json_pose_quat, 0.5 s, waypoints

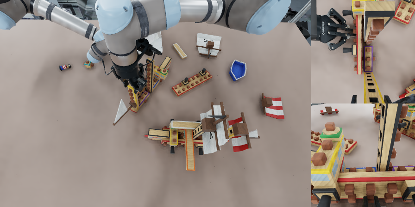R 348 -4 22, 46 64 -62, 81 -59 -1, 13. L 502 -50 209, -1 1 -100, 59 81 0, 48. Camera 803 7 704, -42 7 -91, 6 100 5
{"right": {"position": [0.348, -0.004, 0.022], "rotation": [0.201, -0.804, -0.406, -0.385], "gripper": 0.013}, "left": {"position": [0.502, -0.050, 0.209], "rotation": [0.005, -0.308, -0.951, -0.002], "gripper": 0.048}}

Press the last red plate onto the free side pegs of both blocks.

{"right": {"gripper": 0.000}, "left": {"position": [0.503, -0.049, 0.253], "rotation": [0.001, -0.331, -0.944, -0.006]}}
